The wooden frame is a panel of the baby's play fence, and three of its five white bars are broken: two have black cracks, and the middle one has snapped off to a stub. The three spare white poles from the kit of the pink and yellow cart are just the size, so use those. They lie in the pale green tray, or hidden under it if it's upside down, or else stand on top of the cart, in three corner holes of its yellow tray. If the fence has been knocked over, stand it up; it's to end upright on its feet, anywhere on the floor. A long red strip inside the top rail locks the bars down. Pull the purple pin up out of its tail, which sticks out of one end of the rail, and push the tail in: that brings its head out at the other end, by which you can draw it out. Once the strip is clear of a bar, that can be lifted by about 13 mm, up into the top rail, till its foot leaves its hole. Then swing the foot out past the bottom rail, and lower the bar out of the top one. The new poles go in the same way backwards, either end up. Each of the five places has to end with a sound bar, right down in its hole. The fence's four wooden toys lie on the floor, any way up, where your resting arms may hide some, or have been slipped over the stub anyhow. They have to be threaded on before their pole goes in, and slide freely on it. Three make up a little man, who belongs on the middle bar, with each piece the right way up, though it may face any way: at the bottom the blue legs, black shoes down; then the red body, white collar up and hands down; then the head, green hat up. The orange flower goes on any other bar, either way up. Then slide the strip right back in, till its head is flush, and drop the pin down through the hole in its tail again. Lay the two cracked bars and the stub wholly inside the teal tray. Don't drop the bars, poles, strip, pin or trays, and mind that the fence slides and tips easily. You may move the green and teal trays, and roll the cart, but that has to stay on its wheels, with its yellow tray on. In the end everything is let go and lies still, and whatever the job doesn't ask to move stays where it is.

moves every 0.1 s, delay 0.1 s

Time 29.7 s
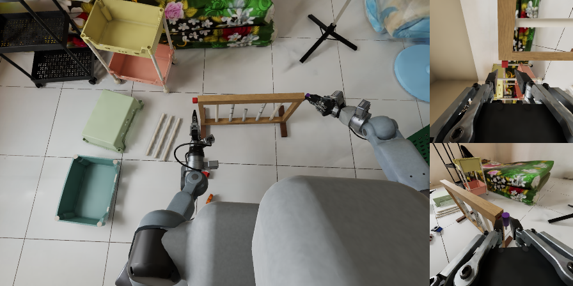C575 R598726367437543564571499570016e654665233 L479728350501497600500600503036e445695200

R498502498
R498502498
R498502498
R498501499
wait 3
R510497494500500500504 L499500510500501500494
R522493489 L499500520500501501494
R530494486499500497500 L497499527500500501494
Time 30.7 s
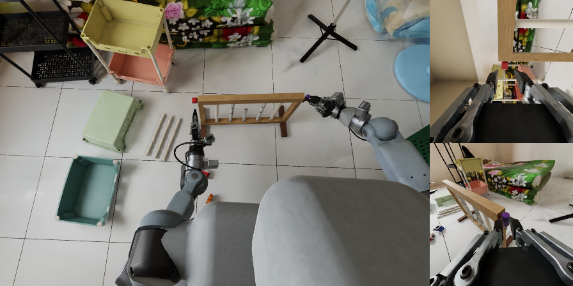C575 R600726365436543564571500571016e655664232 L479728352502497600500600503033e445695201

R528497487499499495500 L498499529
R523507485496496491500 L499500528
R521516483494495487500 L499500527
R522521485493495485500 L499501516500499499494
R521523485493494485500 L499501506500499499494
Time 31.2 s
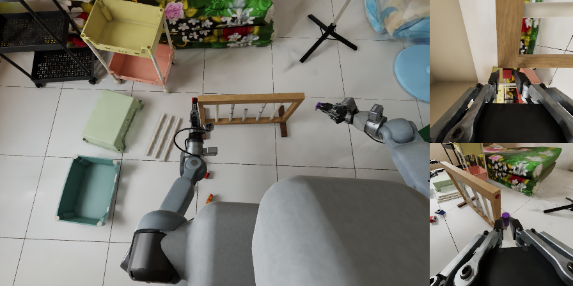C575 R612730356440557556566495575016e660656230 L478727365502497600499600503028e446699211

R514515492495495490500 L500502500499500500488
R518516493495496490500 L500501500499500500488
R522522492495496488500 L500501500500500500489
R519520493495497490500 L500501500500500500491
R518521494495496490500 L500501500500500500494
